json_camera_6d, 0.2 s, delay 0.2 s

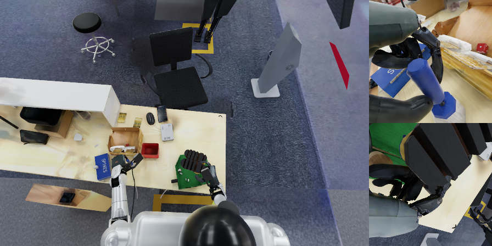R 85 270 1175, -88 -15 45, 32 -89 32, 55, tips 23 88 132, 2 164 142, -23 94 76, -48 99 82, -69 120 74. L -357 253 1295, 19 31 93, 47 80 -36, 19, tips 20 -66 81, 9 -132 136, -18 -101 65, -33 -120 76, -54 -128 64. Camera 1357, 2 -45 -89
{"right": {"position": [0.085, 0.270, 1.175], "rotation": [-0.353, -0.431, -0.831, 0.324, -0.889, 0.324], "gripper": 0.055, "thumb": [0.023, 0.088, 0.132], "index": [0.002, 0.164, 0.142], "middle": [-0.023, 0.094, 0.076], "ring": [-0.048, 0.099, 0.082], "little": [-0.069, 0.120, 0.074]}, "left": {"position": [-0.357, 0.253, 1.295], "rotation": [0.860, -0.510, -0.008, 0.473, 0.804, -0.360], "gripper": 0.019, "thumb": [0.020, -0.066, 0.081], "index": [0.009, -0.132, 0.136], "middle": [-0.018, -0.101, 0.065], "ring": [-0.033, -0.120, 0.076], "little": [-0.054, -0.128, 0.064]}}

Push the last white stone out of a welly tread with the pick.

{"right": {"position": [0.085, 0.270, 1.175], "rotation": [-0.352, -0.431, -0.831, 0.325, -0.889, 0.324], "gripper": 0.005, "thumb": [0.023, 0.087, 0.132], "index": [0.002, 0.164, 0.142], "middle": [-0.023, 0.094, 0.076], "ring": [-0.048, 0.099, 0.082], "little": [-0.069, 0.120, 0.074]}, "left": {"position": [-0.357, 0.255, 1.301], "rotation": [0.862, -0.506, -0.008, 0.470, 0.807, -0.357], "gripper": 0.000, "thumb": [0.020, -0.065, 0.080], "index": [0.009, -0.132, 0.136], "middle": [-0.018, -0.101, 0.065], "ring": [-0.033, -0.120, 0.076], "little": [-0.054, -0.128, 0.064]}}
